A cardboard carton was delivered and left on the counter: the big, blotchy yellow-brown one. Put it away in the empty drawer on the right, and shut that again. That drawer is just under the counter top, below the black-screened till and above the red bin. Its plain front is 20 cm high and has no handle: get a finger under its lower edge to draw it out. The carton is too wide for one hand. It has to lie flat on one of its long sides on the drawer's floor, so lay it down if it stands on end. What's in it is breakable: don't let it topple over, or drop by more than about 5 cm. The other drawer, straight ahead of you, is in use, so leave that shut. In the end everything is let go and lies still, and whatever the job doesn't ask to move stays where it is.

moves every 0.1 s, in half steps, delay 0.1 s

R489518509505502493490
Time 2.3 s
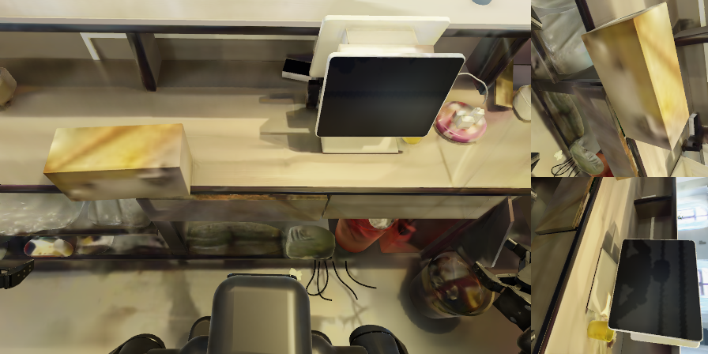C560 R630696321452527583587503550105e609730232 L365697318540559570588498452105e375706222

R478538518513502485490
R459564530520504476492
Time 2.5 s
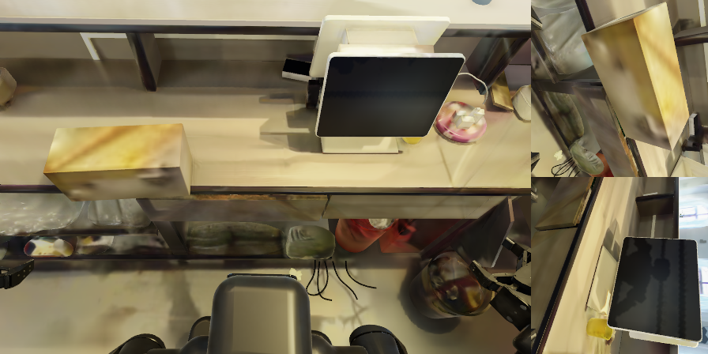C560 R629698322454527584587498549101e607733232 L365697318540559570588498452105e375706222

R450582539525504469500
R436596547529504467500
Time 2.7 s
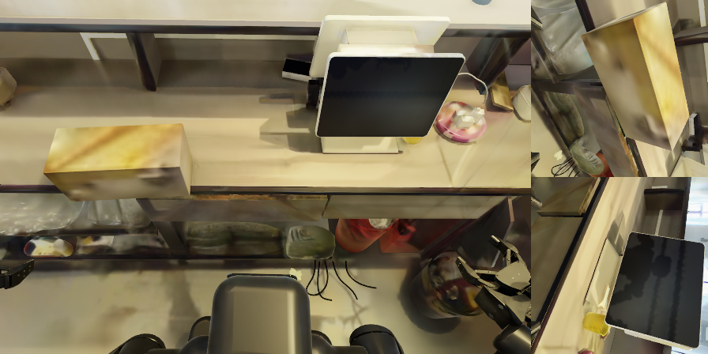C560 R626705325459525588588485546095e599739231 L365697318540559570588498452105e375706222

R431602551531504465500
R425606552531504465500
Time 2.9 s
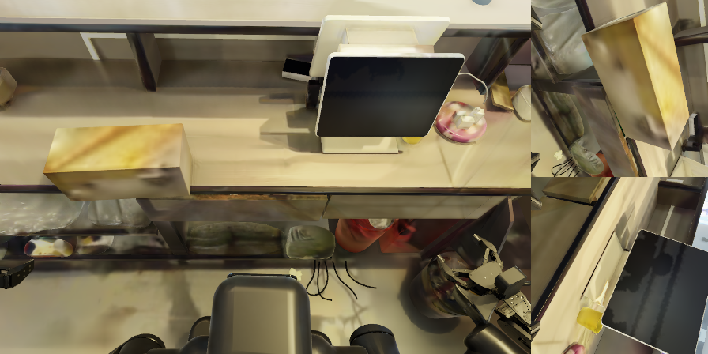C560 R620715330465520591585467541095e587746230 L365697318540559570588498452105e375706222

R427608552533504467500e407522475
R429608551533504467500e431510477
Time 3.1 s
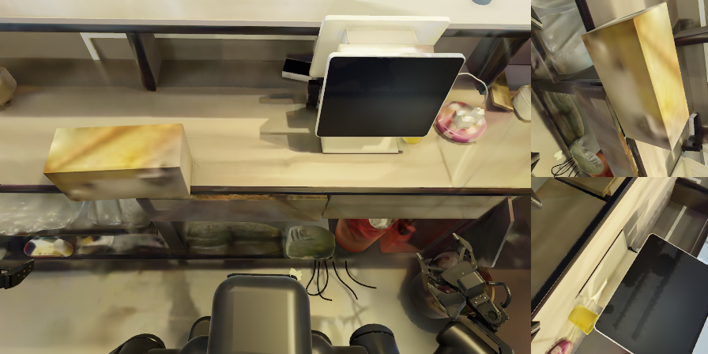C560 R612726337471510595578446530095e574751228 L365697318540559570588498452105e375706222

R430618545527504465500
R432608547527508465500
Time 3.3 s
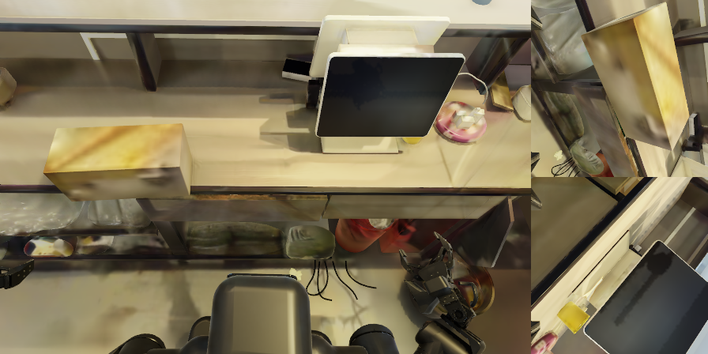C560 R607735341473506596572435524095e569752227 L365697318540559570588498452105e375706222

R437598551529512467500e486504503
R436592547527514465500e500500500
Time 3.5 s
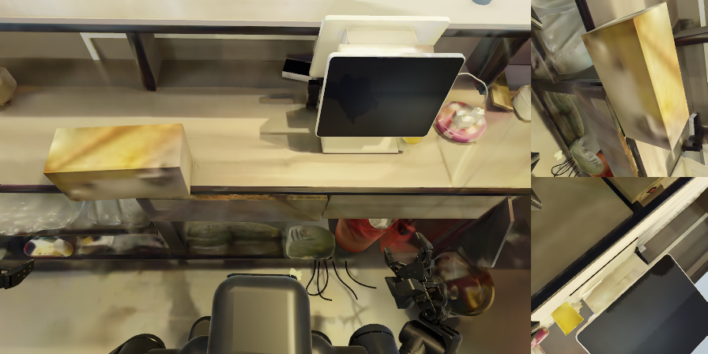C560 R602745346479498598563423512095e565753228 L365697318540559570588498452105e375706222

R436594541524516463500
R438586540524518463500
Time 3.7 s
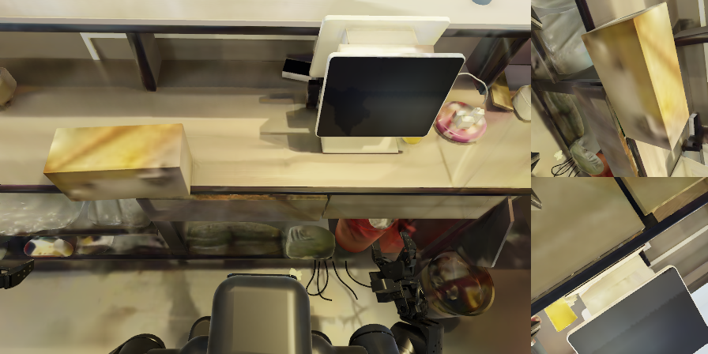C560 R596754351485491598551414500095e565753229 L365697318540559570588498452105e375706222

R442580544527518467500e496508520
R440578546527518465500
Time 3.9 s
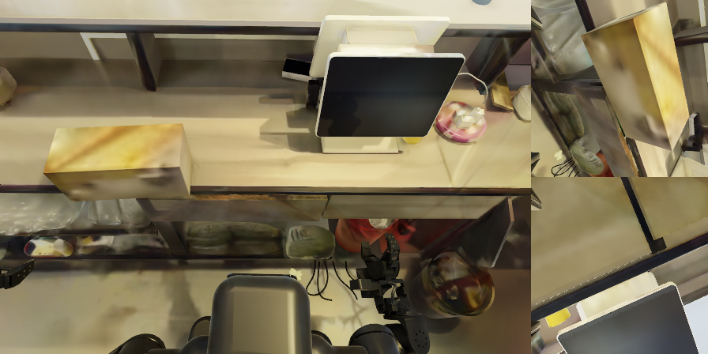C560 R590762355491482598538409487095e563754231 L365697318540559570588498452105e375706222

R438580546524518463500
R443572550523518470500e496514559
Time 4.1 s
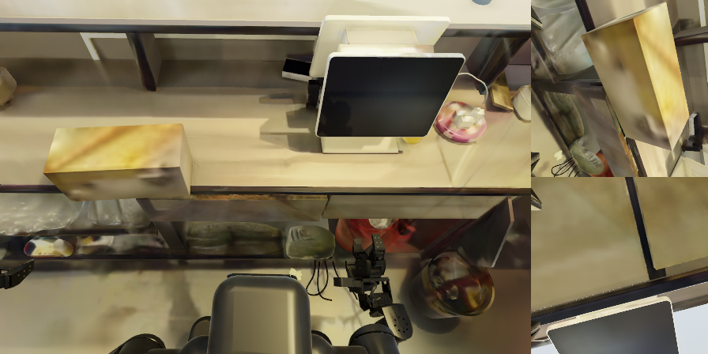C560 R585770359495473596523406475095e563755234 L365697318540559570588498452105e375706222

R445568554521514474500
R450562561514508480500
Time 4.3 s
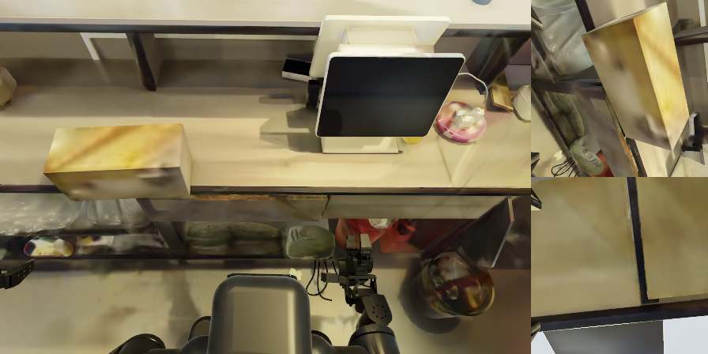C560 R580778363498465594510407465095e562756240 L365697318540559570588498452105e375706222

R463554568509508487500
R475536571505504493500e521498592
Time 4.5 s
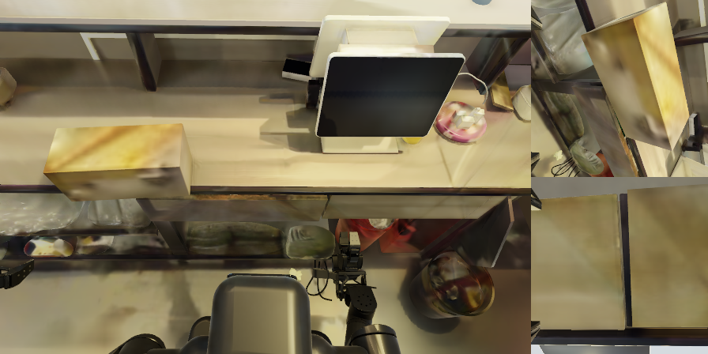C560 R576785370499460592501408460095e562757251 L365697318540559570588498452105e375706222

R481526572e533492589
R484514566
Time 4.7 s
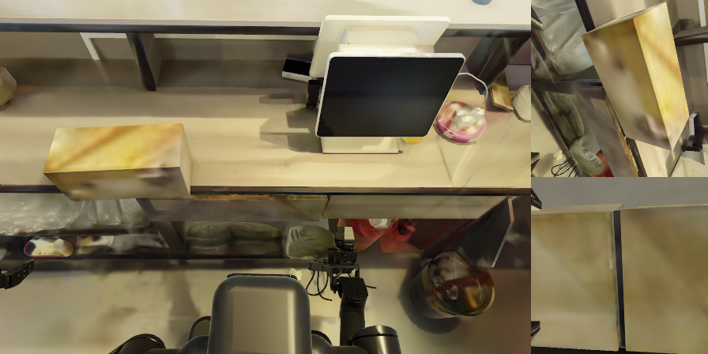C560 R575788375500460592501408460095e563757258 L365697318540559570588498452105e375706222

R488506561
R497498549
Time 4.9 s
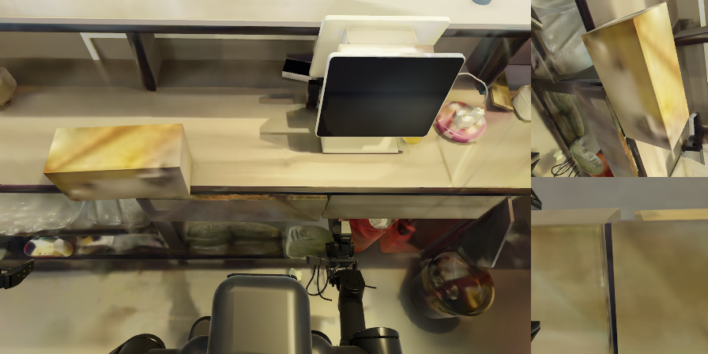C560 R573790381499460592501408460095e565756265 L365697318540559570588498452105e375706222

R500496538
R500490520e518494516
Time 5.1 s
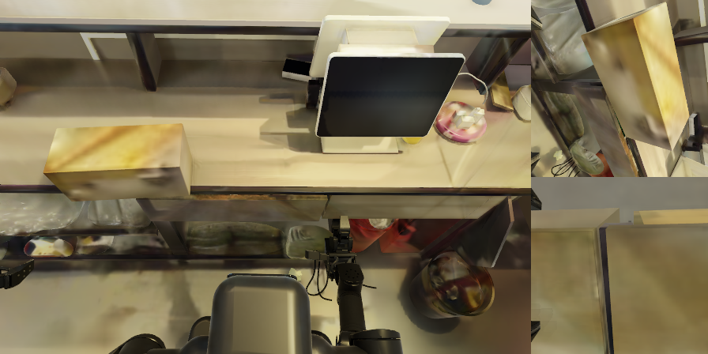C560 R573789386499460592501408460095e565755270 L365697318540559570588498452105e375706222

R499482508e521498492
R490478499
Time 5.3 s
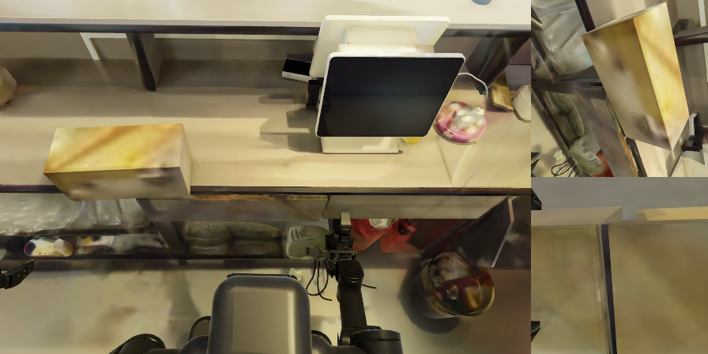C560 R574788388500460591501409460095e566754271 L365697318540559570588498452105e375706222

R492478497
R501480488
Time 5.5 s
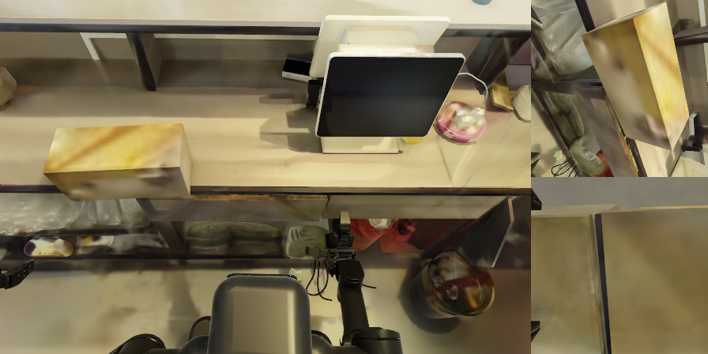C560 R573786388499460592501408460095e568755269 L365697318540559570588498452105e375706222

R502486478
R504490457e525502453
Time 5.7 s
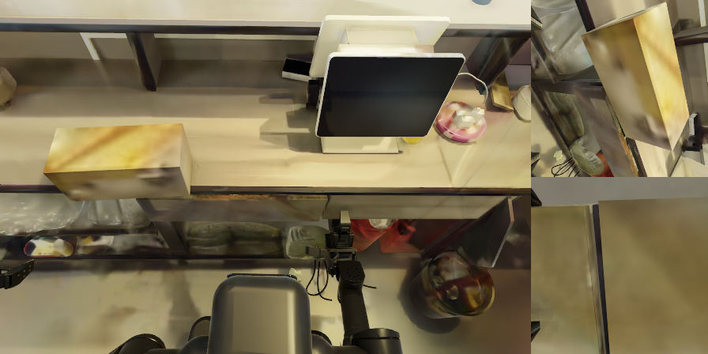C560 R572785387499461592501408461096e568755266 L365697318540559570588498452105e375706222

R505492447e533500444
R501492430
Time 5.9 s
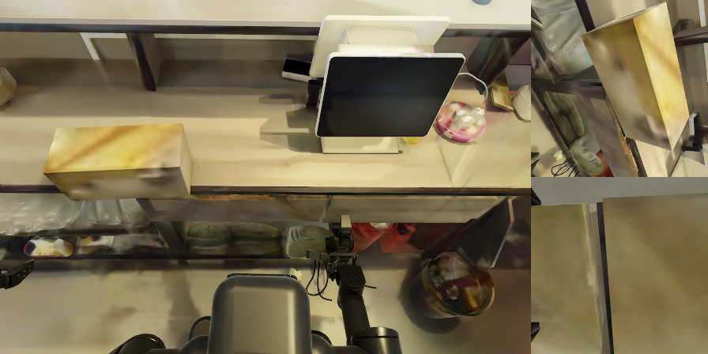C560 R573785382499461592501408461096e570756261 L365697318540559570588498452105e375706222

R504492417
R505494405
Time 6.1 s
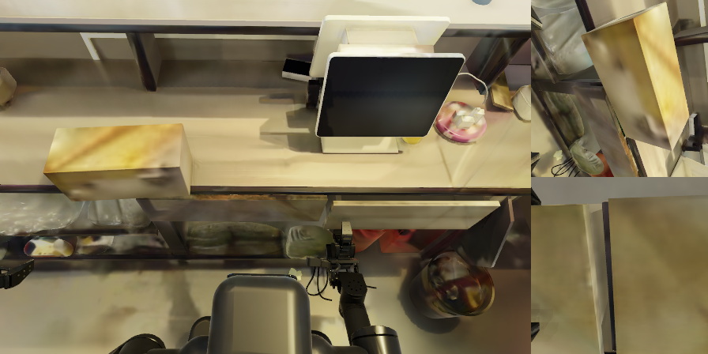C560 R573784373499461592501408461097e572756251 L365697318540559570588498452105e375706222

R504494397e529484411
R505494391e535476410
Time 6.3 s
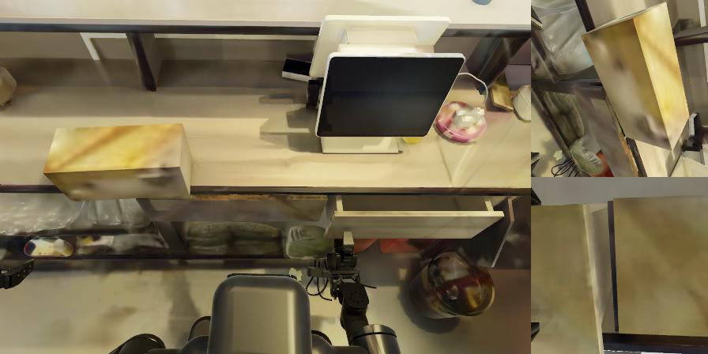C560 R573784363499461592501408461097e574754243 L365697318540559570588498452105e375706222

R503494389
R505494389
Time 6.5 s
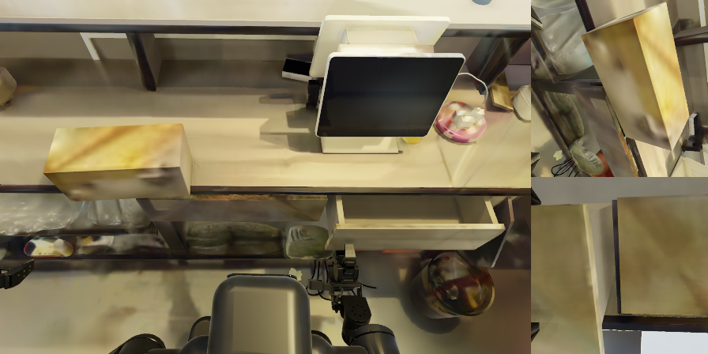C560 R573784352499461592501408461097e577752234 L365697318540559570588498452105e375706222

R505494387
R505494387
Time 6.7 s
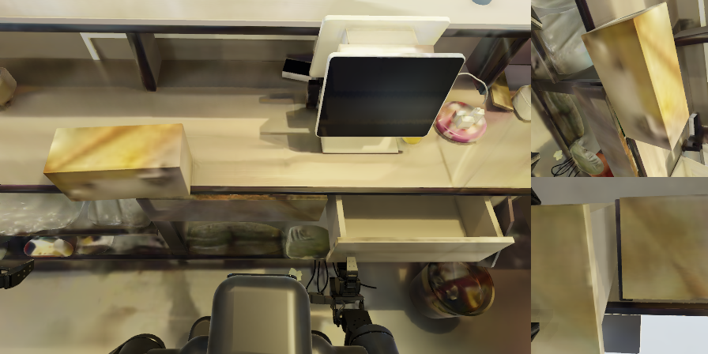C560 R573784344499461592501408461097e578749227 L365697318540559570588498452105e375706222

R505494389e523456431
R505494393e526456439
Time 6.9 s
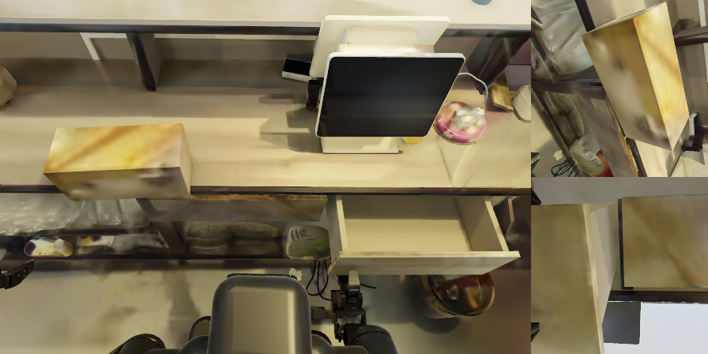C560 R573784330499460592501408460097e579745218 L365697318540559570588498452105e375706222

R504494397
R505494413
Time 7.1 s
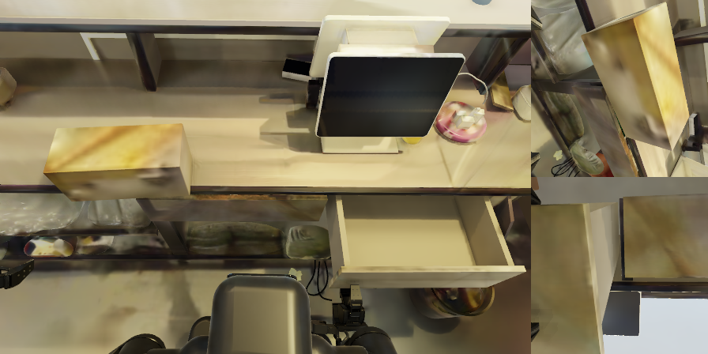C560 R573784322498460592501408460097e581741214 L365697318540559570588498452105e375706222

R505494427
R505494451
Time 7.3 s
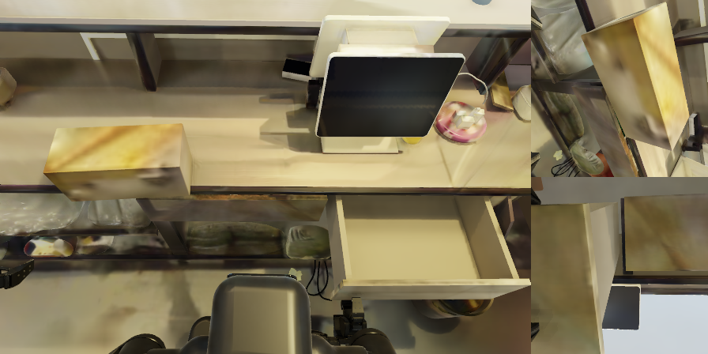C560 R573784314499461592501408461097e581738209 L365697318540559570588498452105e375706222

R505494467
R505506485
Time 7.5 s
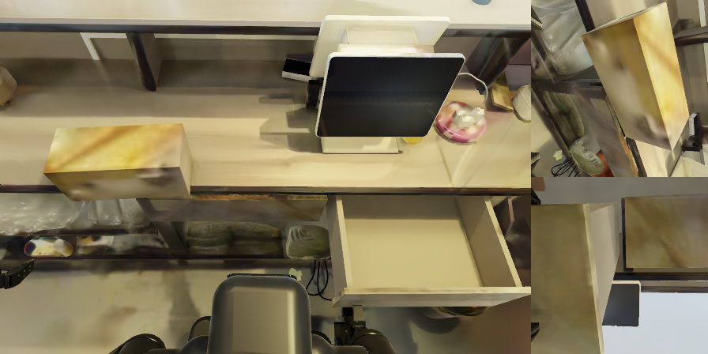C560 R573784309499461592501408461097e581736207 L365697318540559570588498452105e375706222

R504518496
R505526491
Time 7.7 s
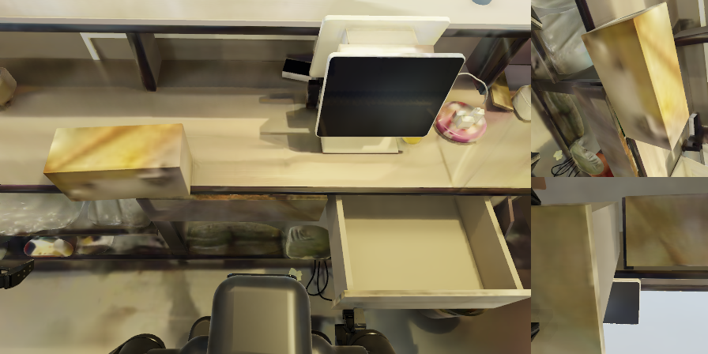C560 R574785308499460592500408460096e581736207 L365697318540559570588498452105e375706222

R502528482
R508520457
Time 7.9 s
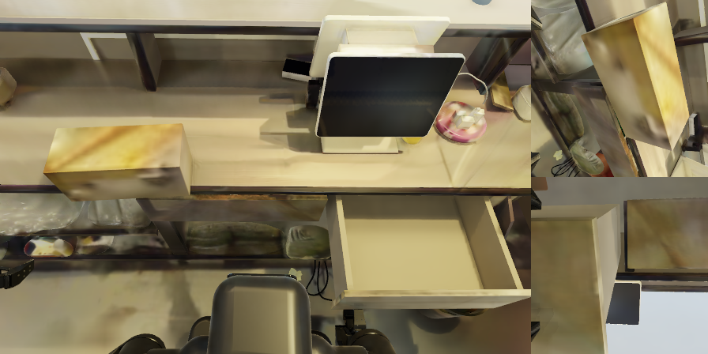C560 R575788306499459591500409459096e580737208 L365697318540559570588498452105e375706222

R510510437
R510508439
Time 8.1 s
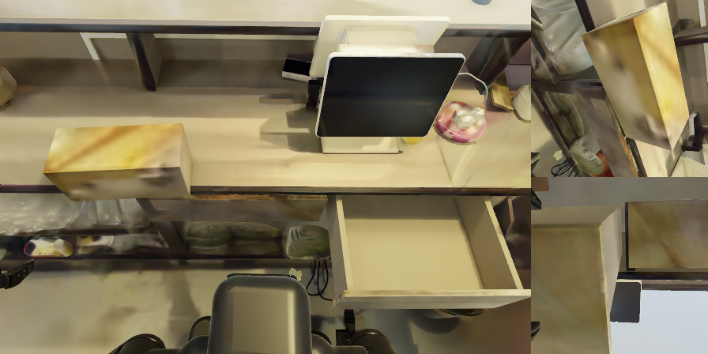C560 R575789302499459591501409459096e580737207 L365697318540559570588498452105e375706222

R511508451
R507502473
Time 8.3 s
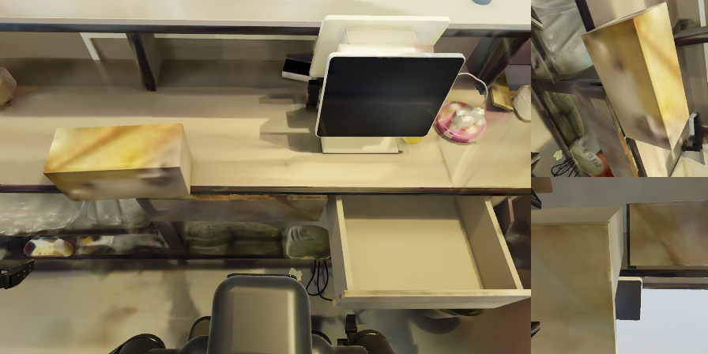C560 R576789296499459591501409459096e580735205 L365697318540559570588498452105e375706222

R503502490
hold
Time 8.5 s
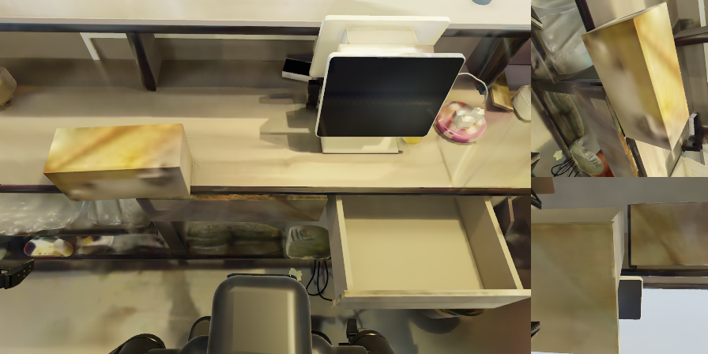C560 R576790294499460592500408460096e581734205 L365697318540559570588498452105e375706222

hold
hold
R510480497499496512460 L500500500500500500460
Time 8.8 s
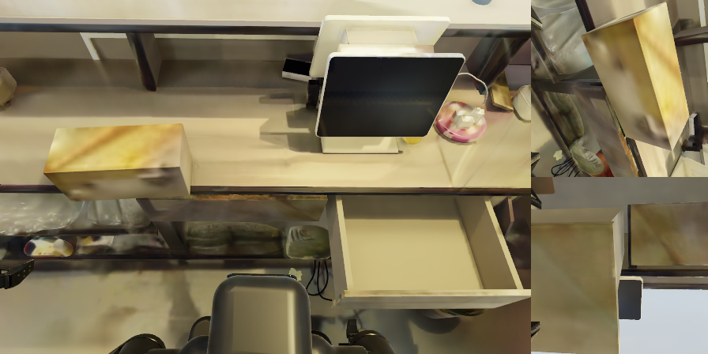C560 R576790294499460592500408460096e581734204 L365697318540559570588498452105e375706222

R520458496498494522460 L500500500500500500460
R531430493495488535460 L500500500500500500460
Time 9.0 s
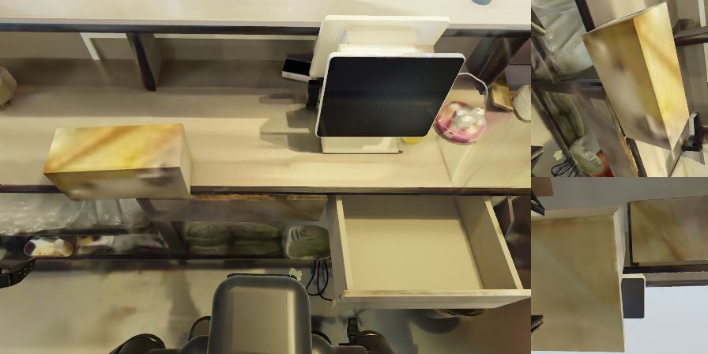C560 R578787294500460592507409460078e583732203 L365697318540559570588498452088e375706222

R537412488495484547460 L500500500500500500460
R543396486493482551460e559406470 L500500500500500500460
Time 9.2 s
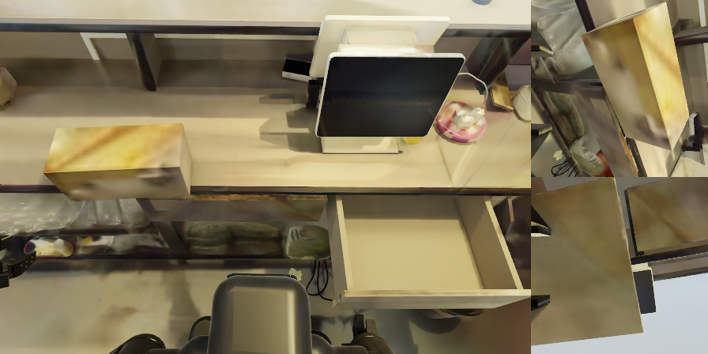C560 R583777293503462592527411463043e590723200 L365697318540559570588498452053e375706222

R543390486493480553460e556398476 L500500500500500500460
R539380490500480544473 L500500500500500500462
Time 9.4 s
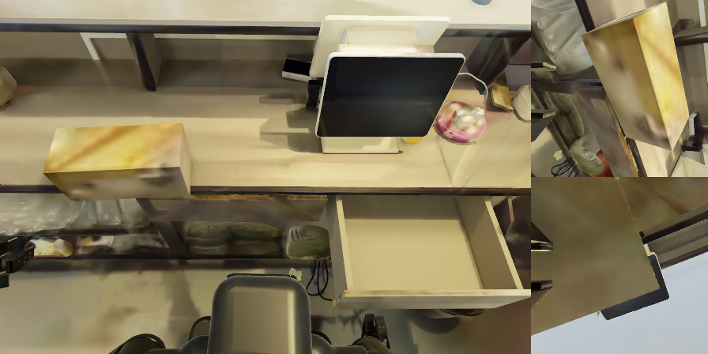C560 R586769292504464593543416466020e595716199 L365697318540559570588498452031e375706222

R530378497508480535489 L500500500500500500475
R517372508518482520500e519440492 L500500500500500500491
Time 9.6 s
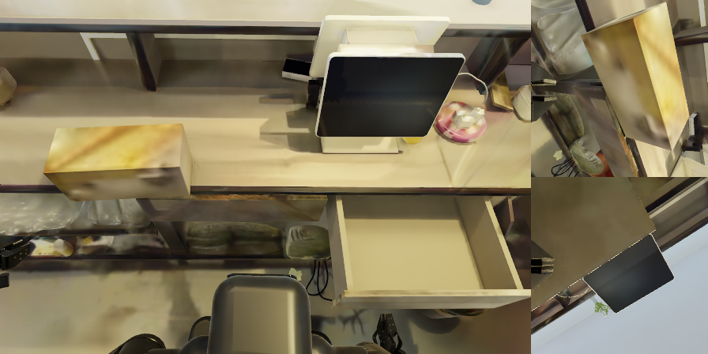C560 R590756292503463593557425468000e600707198 L365697318540559570588498452004e375706222

R510368515525486510500e496462482
R503368532528490499500 Le501492492
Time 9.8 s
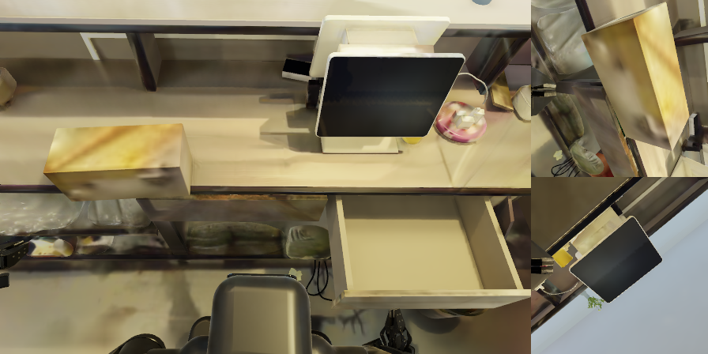C560 R592740293500454589565432466000e602700197 L365697318540559570588498452000e375705222

R492374545525490493500 Le501490492
R483390566511490491500e506482501
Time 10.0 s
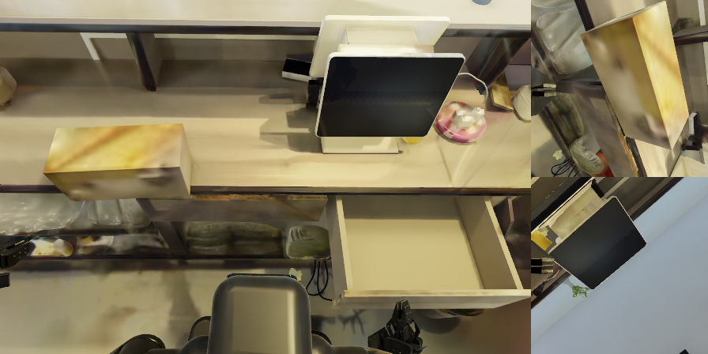C560 R591730297497448586565434463000e603698197 L365697318540559570587498452000e375705222

R474406583499490490500e511480505
R470424600485492489500
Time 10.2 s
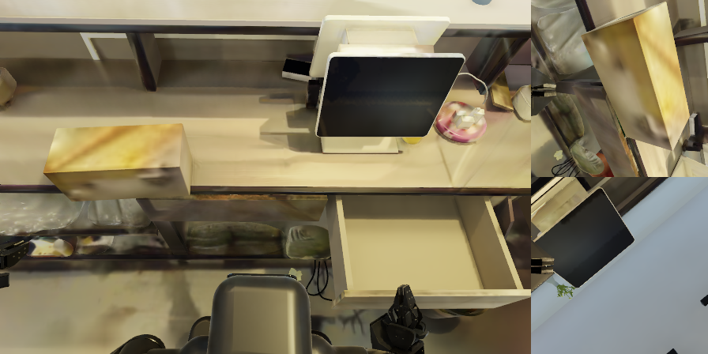C560 R590720305492448585565433464000e604696197 L365697318540559570588498452000e376705222

R461440614471490487500
R456444621465490487500
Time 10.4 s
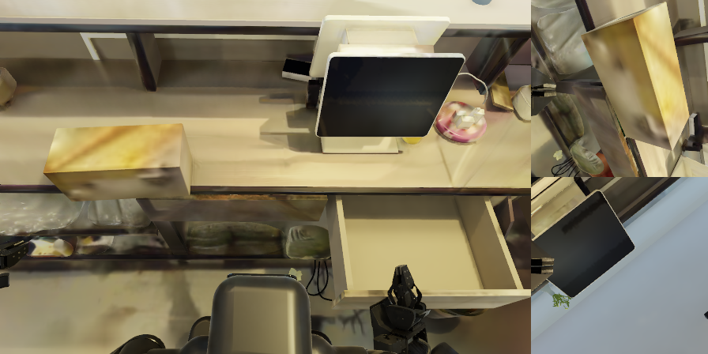C560 R587714316488456589563427472000e607694199 L365697318540559570588498452000e376705221

R452444623465490487500
R450444622466490485500e546508558
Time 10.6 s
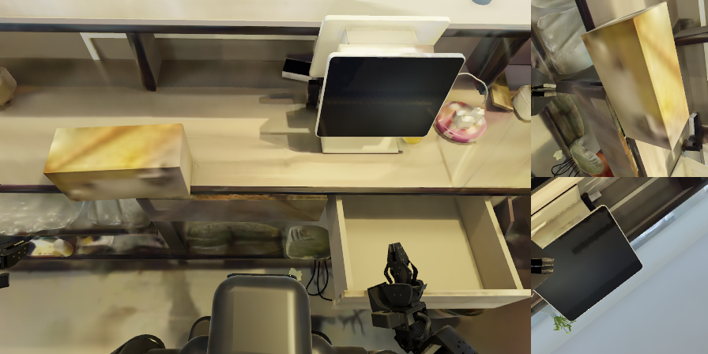C560 R583710329485470594560422485000e611691203 L365697318540559570588498452000e376704221

R450442624466490485500e554522581
R448436622467490487500 L493500513502502502500
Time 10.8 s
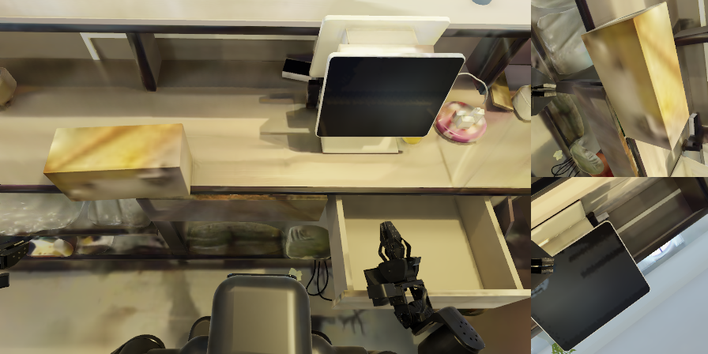C560 R579707342481486597557418499000e616691210 L365697318540559570588498452000e376704221

R442434620466488485500 L487500527503504506500
R426440608466484483500 L479500546505508508500
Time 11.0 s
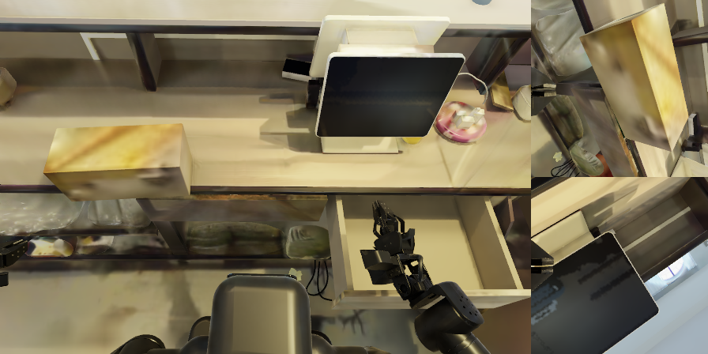C560 R575703355478502597554417514000e623692223 L364696319540559570587500451000e375704222

R413446599462482484500 L472500559507510509500
R396460585456482482500 L466502566507510511500
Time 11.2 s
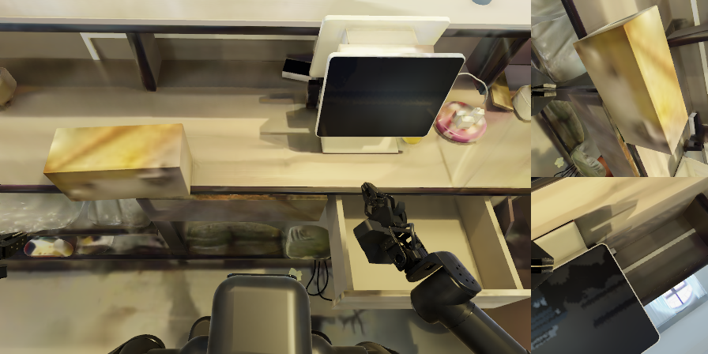C560 R565700368471524593547419536000e629686247 L361696326540558571585505448000e373702226

R385468576452480481500 L465502570507512513500
R376474569450478483500 L463502574507512513500
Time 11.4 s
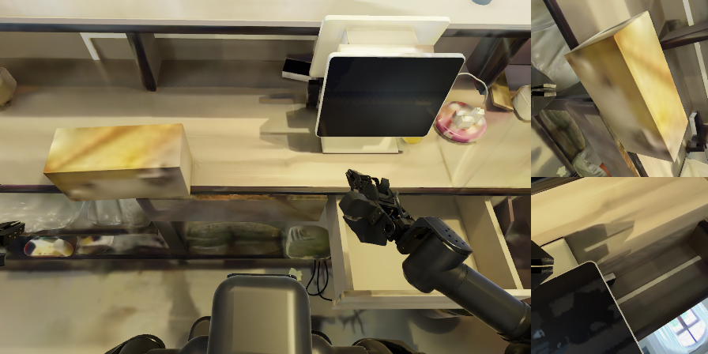C560 R556699373468539587541423549000e629679263 L358696332540558571583510445000e371701230

R376478567448480483500 L461504574507512511500
R374486563452480485500 L461504574507512511500
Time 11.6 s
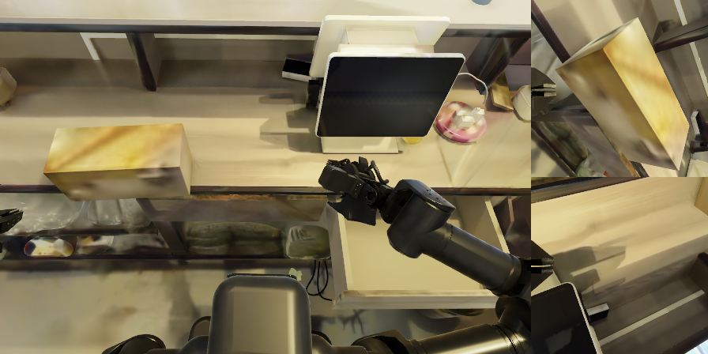C560 R543698379464557574532433567000e622667282 L354696339540558571579516441000e369698235

R373488561457482488500 L459504574507510513500
R374494549467484495500 L459504572507510513500
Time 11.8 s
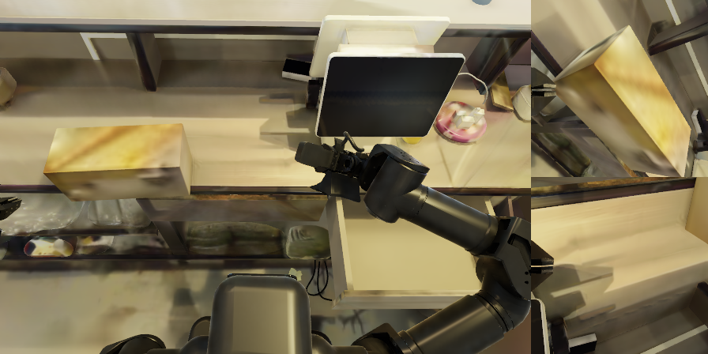C560 R530697385462571559523445580000e611658297 L350696347541558571576522439000e368694240

R372496543478484502500 L459504572507512513500
R366502529491484509500 L465506572507510511500
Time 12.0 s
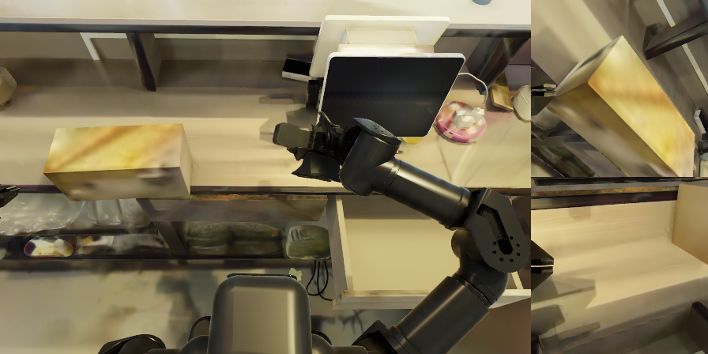C560 R517696389460577549517454587000e599653307 L347695355541557571571528436000e367690247

R363504522501486514500 L469508569505508510500
R362506512504484518500 L479512568503506506500
